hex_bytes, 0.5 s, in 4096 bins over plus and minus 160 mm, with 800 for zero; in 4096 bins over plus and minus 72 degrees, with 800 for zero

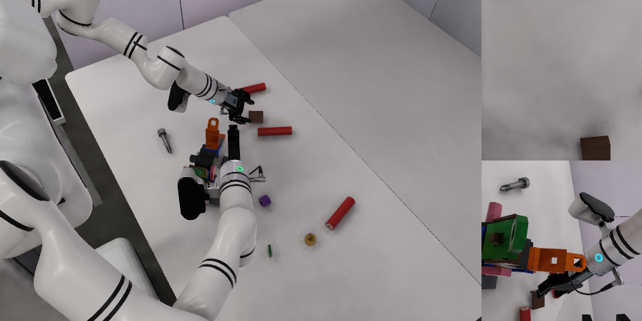R -19 730 582, -3 36 93, -1 -93 36, 28. L 17 881 788, 55 78 29, 17 -45 87, 47. Camera 935, 0 82 57, 100 0 0

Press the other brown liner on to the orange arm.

80080080080080080091981F80690E800800800458
